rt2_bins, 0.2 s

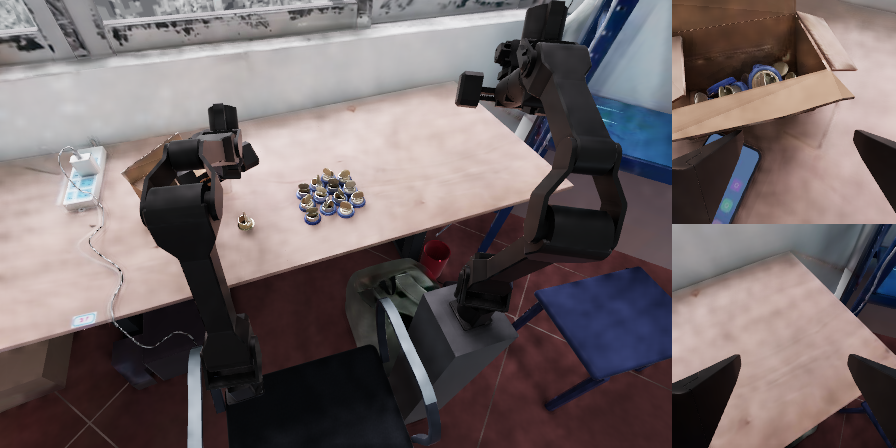R 315 -386 270, 68 -32 -66, -44 -90 -2, 86. L 475 229 85, 61 31 -73, 43 -90 -2, 86. Camera -214 121 658, 61 -18 -77, -29 -96 0

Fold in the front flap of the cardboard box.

0 128 128 128 128 128 128 0 138 135 140 128 128 131 0
